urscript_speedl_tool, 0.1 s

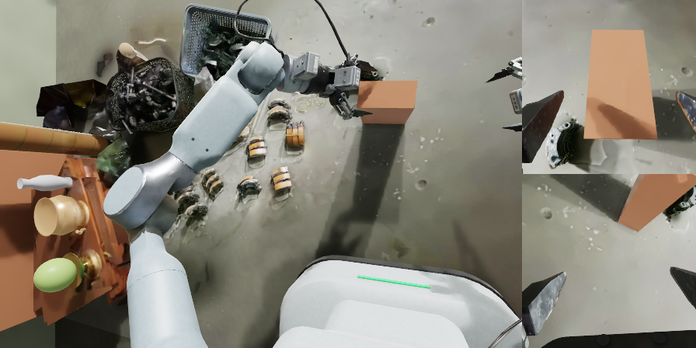R 199 766 151, -50 87 1, -32 -20 93, 101. L -39 748 201, 71 71 -7, -10 1 -99, 101. Camera 991, -41 91 1, 91 41 0

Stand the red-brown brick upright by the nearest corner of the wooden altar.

speedl(in_tool([0.000, 0.000, 0.000, 0.00, 0.00, 0.00]), a=5) # right
rq_move(0) # right
speedl(in_tool([-0.005, -0.005, 0.129, 0.00, 0.00, 0.00]), a=5) # left
rq_move(0) # left
